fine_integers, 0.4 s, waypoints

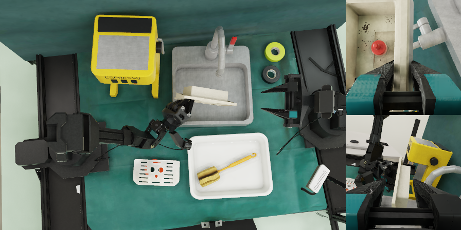R 46 -169 318, 12 99 4, 98 -13 17, 42. L 118 24 168, 64 -77 -1, 30 26 -92, 19. Camera -130 118 1218, 18 -2 -98, -11 -99 0
4640,-16860,31808,-11909,-12552,-14462,4173,11790,2425,16808,-2584,18112,-15411,1940

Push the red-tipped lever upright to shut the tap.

-112,-18083,30371,-11334,-12839,-12922,4188,11191,2554,17103,-1624,17640,-15834,0
